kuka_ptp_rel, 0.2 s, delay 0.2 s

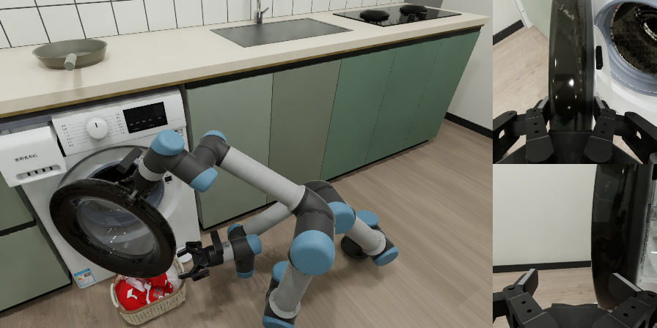R joints -111 -46 79 -212 -86 0, 176 616 382, 30 95 0, 95 -30 0, 85. L joints -141 -100 72 -97 -90 0, 299 675 638, 44 37 -82, 64 -77 0, 49. Camera -492 804 1295, 65 -47 -59, -59 -81 0

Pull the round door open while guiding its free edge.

R: PTP_REL {A1 0.07, A2 0.04, A3 -0.08, A4 0.06, A5 -0.12, A6 -0.02}
L: PTP_REL {A1 0.01, A2 -0.07, A3 0.11, A4 -0.11, A5 0.08, A6 0.01}
L: GRIP(38.6)
